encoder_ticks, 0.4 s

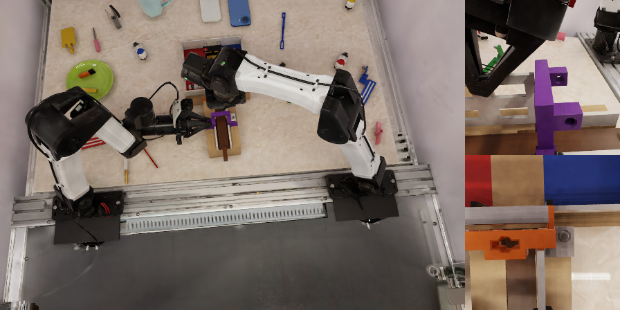R joints 61 126 116 -73 13 58, 255 -20 103, 24 0 -97, 4 -100 2, 4. L joints -45 114 27 76 43 0, 200 39 78, 3 -99 -14, -99 -5 14, 13. Camera -143 -11 912, 28 -2 -96, -8 -100 0
2743,3484,3365,1218,2194,2706,4,1539,3351,2360,2914,2534,2048,13

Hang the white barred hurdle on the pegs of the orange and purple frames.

2741,3468,3345,1233,2191,2706,0,1539,3351,2360,2914,2533,2048,0
